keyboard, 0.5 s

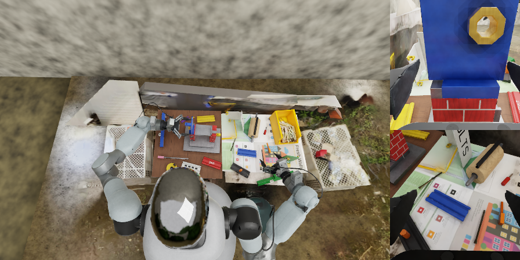R 409 1121 229, -32 57 76, 93 2 37, 92. L -23 1133 412, 100 0 -7, -7 2 -100, 91. Camera 1337, 0 94 33, 100 0 0

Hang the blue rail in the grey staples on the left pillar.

L> a22 w3
